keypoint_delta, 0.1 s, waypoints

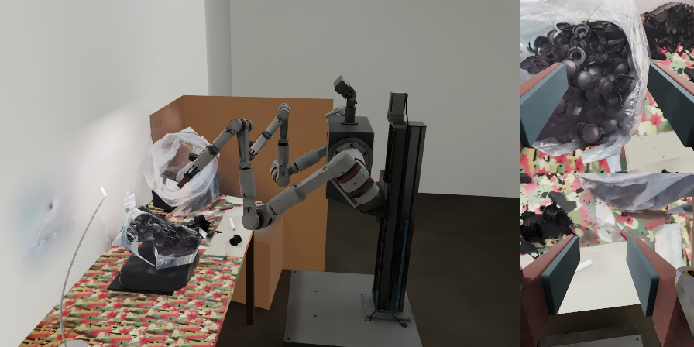R -80 696 2008, -58 80 12, 27 5 96, 36. L -290 630 1625, -65 75 15, 25 2 97, 62. Base. Head 0 46. Camera 955, 0 34 94, 100 0 0

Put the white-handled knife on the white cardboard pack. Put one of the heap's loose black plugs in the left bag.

R455547465533523524567529496 L501564547566514527510510565 B499500500 E500499
